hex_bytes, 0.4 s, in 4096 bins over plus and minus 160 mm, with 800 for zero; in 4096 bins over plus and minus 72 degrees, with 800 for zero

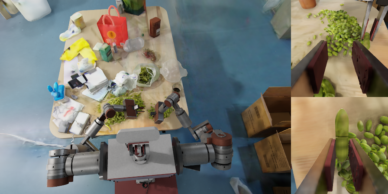R 48 1318 499, -31 95 1, 5 1 100, 14. L -46 1266 547, 83 54 16, 18 1 -98, 26. Camera 1369, -1 89 46, 100 2 0

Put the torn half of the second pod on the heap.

4F0AD16898718A36BCE3E96D83EC328068B4805B46
